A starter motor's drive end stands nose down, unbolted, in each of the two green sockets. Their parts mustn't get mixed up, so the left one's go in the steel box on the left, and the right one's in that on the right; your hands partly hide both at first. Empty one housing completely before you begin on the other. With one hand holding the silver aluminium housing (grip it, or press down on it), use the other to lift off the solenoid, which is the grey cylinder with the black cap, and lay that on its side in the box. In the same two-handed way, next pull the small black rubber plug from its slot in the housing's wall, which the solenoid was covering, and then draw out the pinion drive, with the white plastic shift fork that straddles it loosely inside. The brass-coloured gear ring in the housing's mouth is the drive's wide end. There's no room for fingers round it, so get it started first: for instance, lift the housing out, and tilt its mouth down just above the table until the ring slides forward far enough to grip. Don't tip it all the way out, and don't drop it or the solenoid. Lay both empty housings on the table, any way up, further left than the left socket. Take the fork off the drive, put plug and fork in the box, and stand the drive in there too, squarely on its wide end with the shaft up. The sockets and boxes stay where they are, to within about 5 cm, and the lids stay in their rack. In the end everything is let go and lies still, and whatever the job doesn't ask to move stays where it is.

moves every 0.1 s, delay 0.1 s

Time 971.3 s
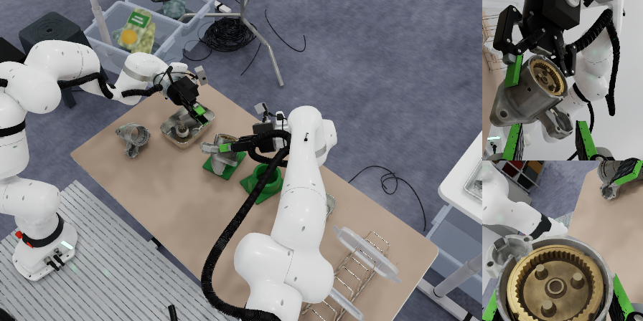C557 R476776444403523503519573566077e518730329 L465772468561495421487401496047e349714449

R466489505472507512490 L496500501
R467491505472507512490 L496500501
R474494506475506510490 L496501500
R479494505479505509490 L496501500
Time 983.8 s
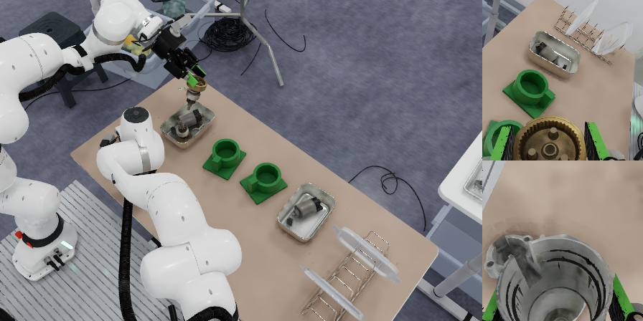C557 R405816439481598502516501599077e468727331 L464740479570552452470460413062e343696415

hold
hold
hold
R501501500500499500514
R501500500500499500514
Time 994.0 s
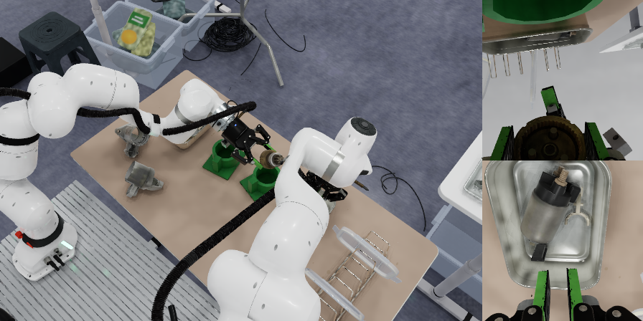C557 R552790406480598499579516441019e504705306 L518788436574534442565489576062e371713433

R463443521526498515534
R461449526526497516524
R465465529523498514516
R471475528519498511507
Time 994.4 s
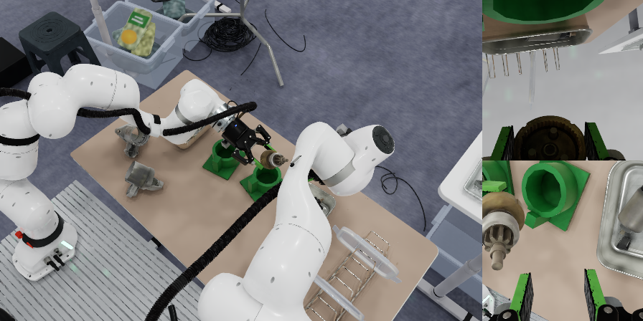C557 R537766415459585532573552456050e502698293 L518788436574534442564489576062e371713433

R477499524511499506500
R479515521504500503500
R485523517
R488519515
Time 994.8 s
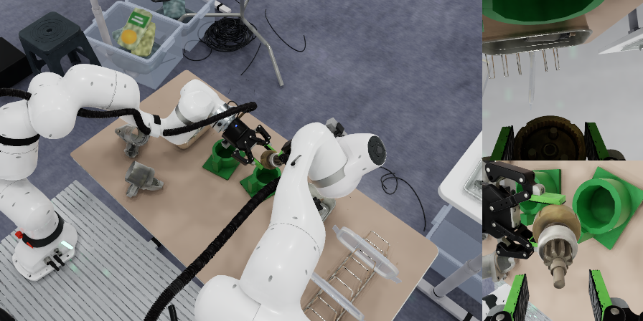C557 R528767424452576543569563465054e501698293 L518788436574534443564489576062e371713433

R492512510
R493511509
R496507506500500500460
R499503503500500500460
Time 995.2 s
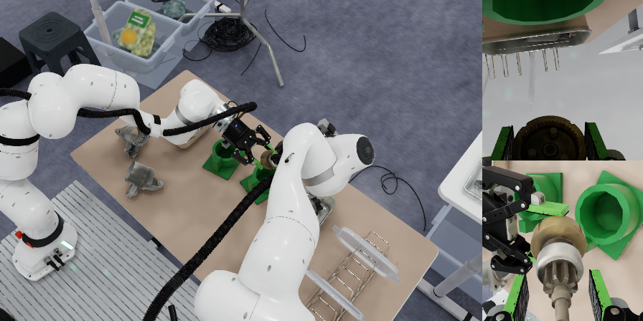C557 R524772428452576543569563465053e500699296 L518788436574534443564489576062e371713433

R500499500501500500460
R500499500500500500460
R500500500500500501467
R499499500500500501471
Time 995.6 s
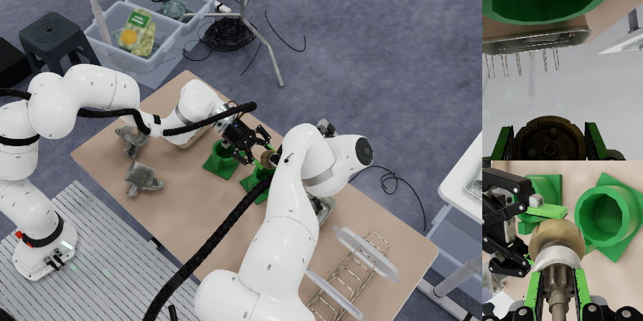C557 R524773429452576543569563465029e500699296 L518788436574534443564489576062e371713433

R499499501500500501471
R499499501500500500471
hold
L500500500500500500514
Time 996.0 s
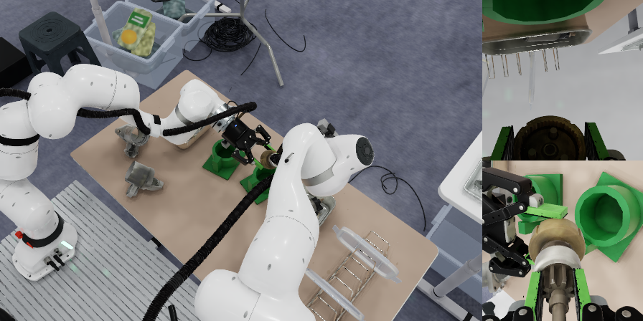C557 R524773429452576543569564465029e500699296 L518788436574534443564489576062e371713433

L500500500500500500514
R501496498 L492503507500500500514
R504493496 L484508514500500500507
R510492490498500498490 L476509518
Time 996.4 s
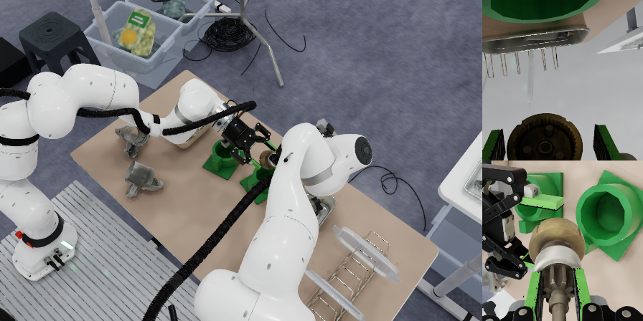C557 R524772429451576543569564465029e500699296 L517788438575534443564489576076e370713433

R512496484496500496490 L476505516
R521508471488500489490 L477497511
R527518460482500483490 L476492510
R531528451477499479490 L473489515
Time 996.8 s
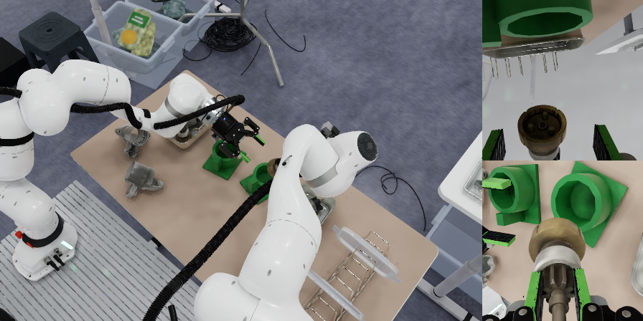C557 R531774420460585533575552458029e500698294 L508788444575534443564489576076e365710433

R530531451477500478490 L471489520
R527533455479500480490 L473492522
R522529462483500483490 L477495520
R514519474489500488490 L485498514
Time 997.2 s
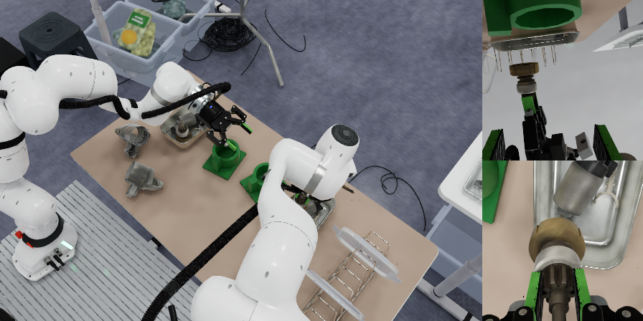C557 R542788401487599503584513448029e499698293 L498783453575534443563488576076e360706431

R511512483493499492490 L490500509
R505503494498499496490 L495501503
R504499497 L497502501
R502498499 L498503500
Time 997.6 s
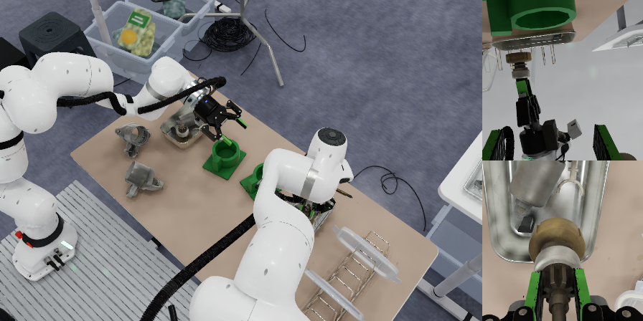C557 R545793395496600494585501448029e499698293 L495781456575534443564488576076e358706431

R502498498 L498503500
R502499498 L498503500
R502498499 L499502500
hold
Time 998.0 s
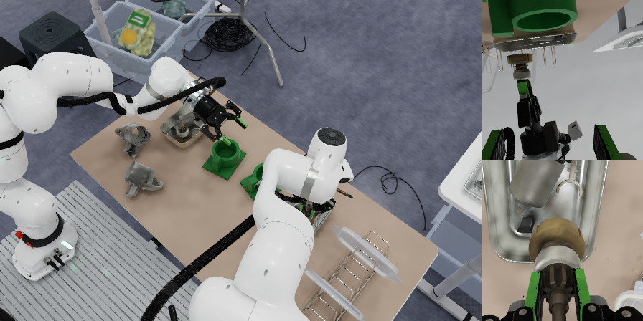C557 R545792395496600494585500448029e499698293 L494782456575534443564489576076e358706431

hold
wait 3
R500510500
R499519500
R499530500
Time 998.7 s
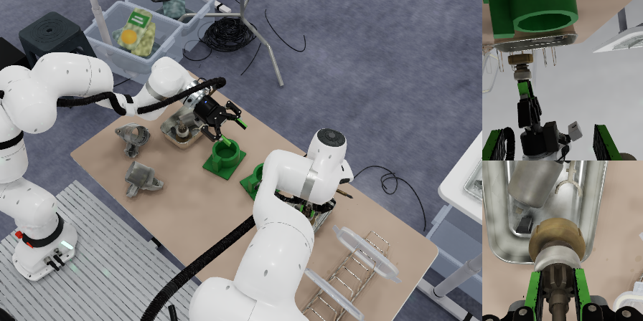C557 R545794395497600494585500448029e499698293 L494782456574534443564489576076e358706431

R499533502
R498528502
R499522502
R499513501
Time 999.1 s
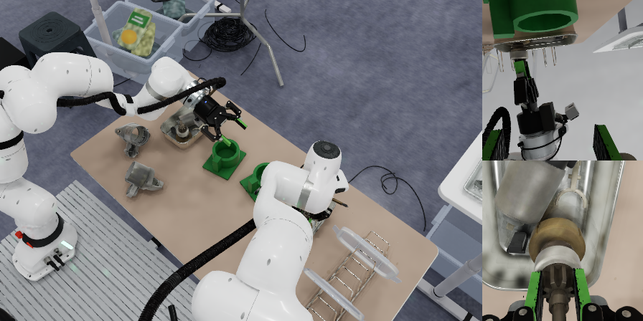C557 R545806395497600494585499448029e499699296 L494782456574534443564489576076e358706431

R500509501
R499506501
R500505501
R499503501
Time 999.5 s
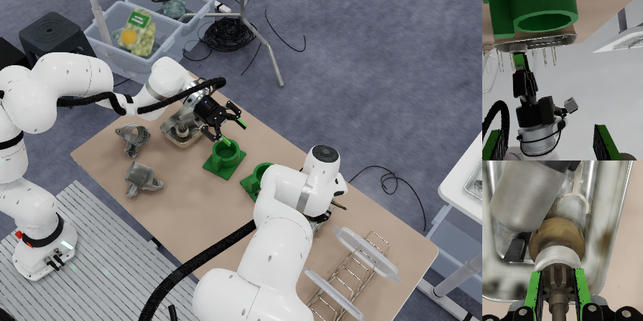C557 R545810395497600494585500448029e500699297 L494782456574534443564489576076e358706431

hold
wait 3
R500502501
R500503501
R500502500499500500517
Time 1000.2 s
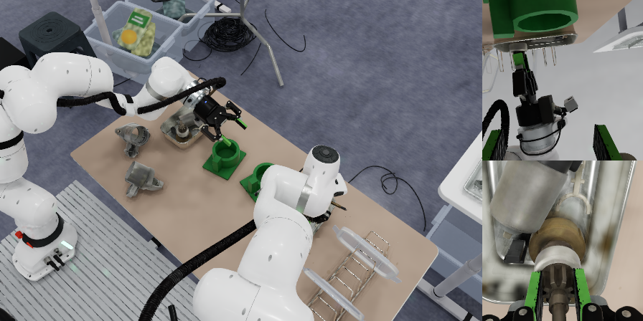C557 R545810395497600494585500448029e500700297 L494782456574534443564489576076e358706431

R500502500499500500517
R500491500500500500517
R500480499500500500511
R498461496499500500540
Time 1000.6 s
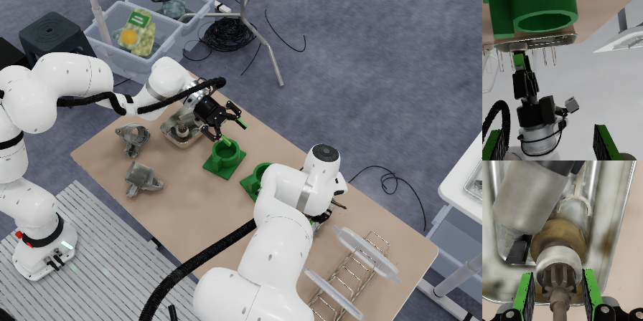C557 R545808395497600495586500448045e500699297 L494782456574534443564489576076e358706431

R497452495499500500540
R494453491499501500540
R490459486499501500533
R491473486499500500525
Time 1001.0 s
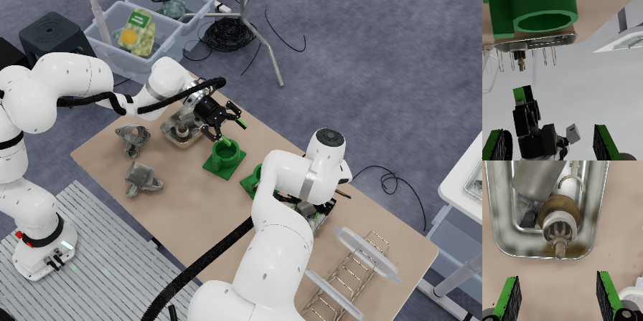C557 R543789393496600495585501448070e498697290 L494782456574534443564489576076e358706431

R493482491500500499516
R498495495499500499507
R499501498
R500502499
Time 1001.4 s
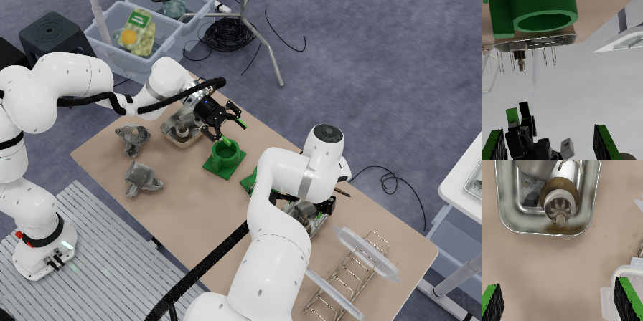C557 R541783390496600494586500448090e496695285 L494782456574534443564489576076e358706431

hold
hold
hold
hold
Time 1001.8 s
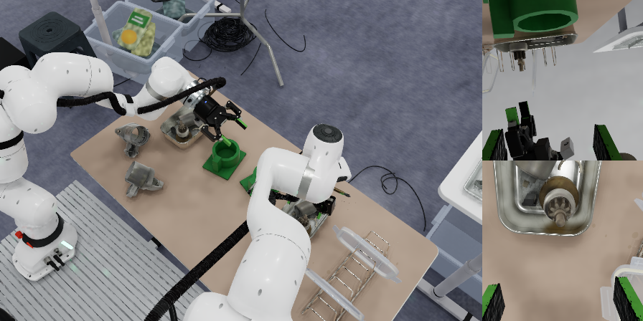C557 R541783390497600494585500448090e496695285 L494782456574534443564489576076e358706431

hold
hold
hold
hold
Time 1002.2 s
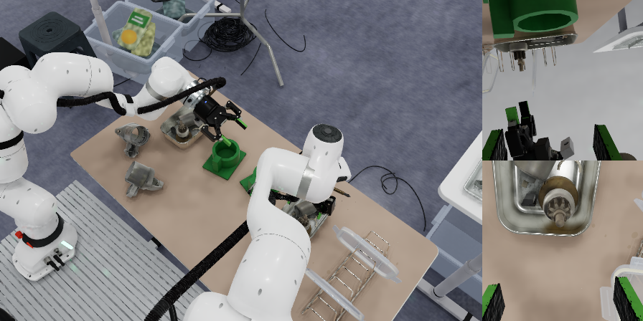C557 R541783390497600494585500448090e496695285 L494782456574534443564489576076e358706431

hold
hold
hold
hold
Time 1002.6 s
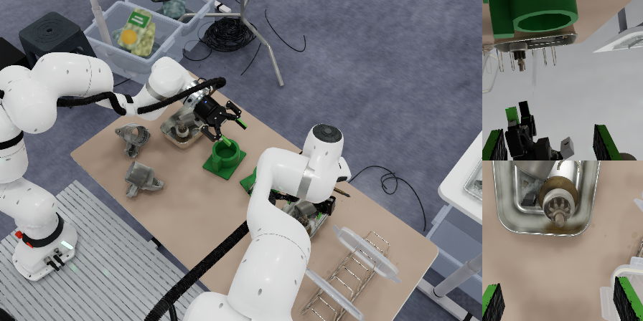C557 R541783390497600494585500448090e496695285 L494782456574534443564489576076e358706431

done
